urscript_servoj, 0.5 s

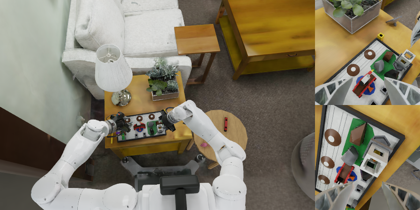R joints -49 -67 41 -84 153 -6 -77, 437 16 149, 5 42 -91, -86 -44 -25, 42. L joints 34 -9 -12 -105 -69 27 -21, 452 204 230, 43 -53 -74, -69 -72 12, 40. Camera 17 59 1433, 40 -2 -92, -7 -100 -1
servoj([-0.8571, -1.1747, 0.7198, -1.4580, 2.6632, -0.1094, -1.3352]) # right
rq_move(156) # right
servoj([0.5965, -0.1540, -0.2038, -1.8401, -1.2041, 0.4764, -0.3640]) # left
rq_move(160) # left

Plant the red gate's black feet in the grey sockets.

servoj([-1.0386, -0.6639, 0.7093, -1.8517, 2.5597, 0.2787, -1.0984]) # right
rq_move(80) # right
rq_move(162) # left
